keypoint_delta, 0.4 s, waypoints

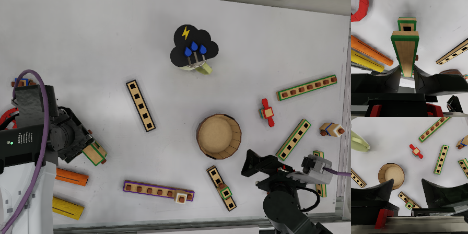R 331 541 -143, 24 66 71, 92 8 -38, 87. L -143 624 -101, 3 100 -4, 78 0 63, 31. Camera 702, 16 98 -6, 99 -16 0

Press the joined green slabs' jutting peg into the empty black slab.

R500500500 L537464510445492547455488574
